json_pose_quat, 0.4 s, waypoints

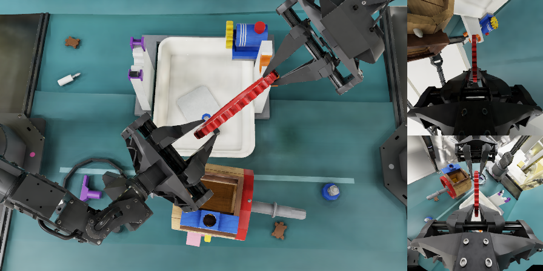R 80 -96 291, -35 69 -63, 70 64 32, 12. L -8 12 264, 71 -64 -30, 70 63 32, 24. Camera -176 0 785, 30 2 -95, 3 -100 -1
{"right": {"position": [0.080, -0.096, 0.291], "rotation": [0.310, -0.304, -0.851, -0.296], "gripper": 0.012}, "left": {"position": [-0.008, 0.012, 0.264], "rotation": [0.581, 0.412, 0.693, -0.114], "gripper": 0.024}}

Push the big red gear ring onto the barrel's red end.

{"right": {"gripper": 0.000}, "left": {"position": [-0.027, 0.036, 0.264], "rotation": [0.557, 0.384, 0.725, -0.130], "gripper": 0.038}}
